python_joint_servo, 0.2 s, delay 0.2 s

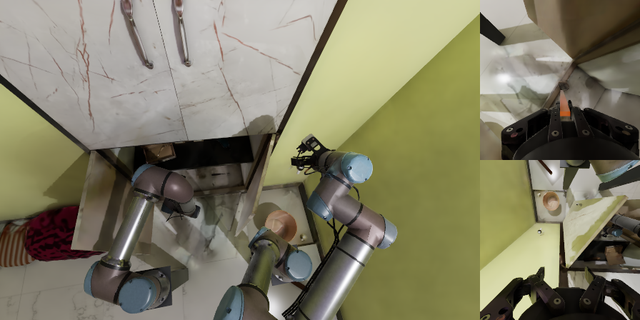R joints 46 -126 110 -95 -70 -41, 380 -366 613, 49 1 -87, -2 100 0, 87. L joints 64 -6 99 -191 -81 30, 561 229 -232, 20 7 -98, 80 56 21, 20. Camera 75 6 1399, 38 -14 -92, -16 -98 9
right.servo_j([0.797, -2.201, 1.926, -1.666, -1.221, -0.716])
right.gripper.move(0.087)
left.servo_j([1.112, -0.110, 1.733, -3.341, -1.408, 0.532])
left.gripper.move(0.020)

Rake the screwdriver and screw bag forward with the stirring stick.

left.servo_j([1.124, -0.118, 1.740, -3.324, -1.415, 0.552])
left.gripper.move(0.000)
